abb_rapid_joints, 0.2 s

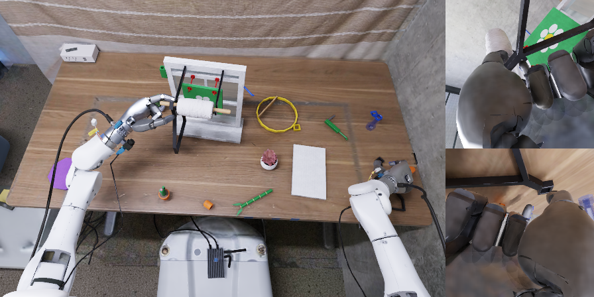R joints -70 -48 2 -101 26 -56 -45, 484 -618 37, 63 -8 -77, 13 99 0, 29, tips -35 -147 232, -32 -181 233, -14 -149 135, 6 -152 126, 27 -155 120. L joints 50 29 8 -84 -21 -28 -37, 532 107 271, -13 -99 1, 99 -13 -3, 25, tips -40 149 231, -40 180 230, -9 138 133, 10 140 129, 36 142 125. Camera 72 -47 947, 45 1 -89, 2 -100 0
T_ROB_R: MoveAbsJ [-69.9,-48.1,2.0,-101.1,26.4,-56.2,-44.6], vmax, fine, tool0;
T_ROB_R: g_MoveTo 28.6;
T_ROB_R: Set_thumb [-35.1,-146.6,232.4];
T_ROB_R: Set_index [-32.3,-181.3,233.2];
T_ROB_R: Set_middle [-14.3,-149.1,134.5];
T_ROB_R: Set_ring [5.8,-152.0,126.0];
T_ROB_R: Set_little [27.0,-155.2,120.0];
T_ROB_L: MoveAbsJ [50.2,28.6,8.3,-83.6,-21.2,-28.1,-36.7], vmax, fine, tool0;
T_ROB_L: g_MoveTo 24.9;
T_ROB_L: Set_thumb [-39.8,149.0,230.8];
T_ROB_L: Set_index [-40.0,179.7,230.3];
T_ROB_L: Set_middle [-9.2,137.9,132.7];
T_ROB_L: Set_ring [10.0,139.6,128.9];
T_ROB_L: Set_little [35.9,142.2,125.4];

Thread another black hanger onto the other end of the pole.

T_ROB_R: MoveAbsJ [-63.4,-52.4,-2.7,-100.4,28.8,-67.6,-39.1], vmax, fine, tool0;
T_ROB_R: g_MoveTo 28.1;
T_ROB_R: Set_index [-32.4,-181.4,233.3];
T_ROB_R: Set_little [26.9,-155.3,119.9];
T_ROB_L: MoveAbsJ [50.1,28.7,8.2,-83.4,-21.3,-28.1,-36.7], vmax, fine, tool0;
T_ROB_L: g_MoveTo 27.2;
T_ROB_L: Set_thumb [-39.7,149.3,230.6];
T_ROB_L: Set_index [-39.8,179.3,230.1];
